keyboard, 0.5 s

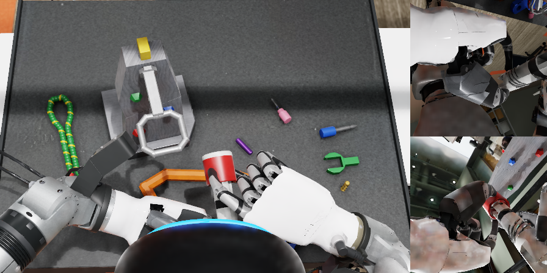R 41 674 260, -71 30 64, -58 -76 -30, 37, tips 5 74 184, -5 128 180, -14 82 116, -32 84 115, -51 89 116. L 51 698 171, 79 -42 -44, -56 -78 -27, 28, tips -3 -76 183, -12 -122 179, -21 -81 116, -38 -83 114, -56 -87 113. Camera 861, 3 91 42, 100 -3 0

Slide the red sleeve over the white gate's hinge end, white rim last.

R> d2 f3 s13 x37 L> x28
